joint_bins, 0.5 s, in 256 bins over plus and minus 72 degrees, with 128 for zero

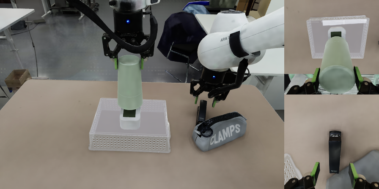R joints 22 3 -5 -126 1 128 35, 511 -247 80, 0 1 -100, -29 -96 -1, 60. L joints -79 1 40 -97 -1 98 -39, 433 44 280, -1 0 -100, 2 -100 0, 68. Camera -66 7 570, 79 -1 -62, 1 -100 2

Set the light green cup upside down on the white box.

128 130 128 127 128 131 128 184 128 128 128 126 128 130 128 85
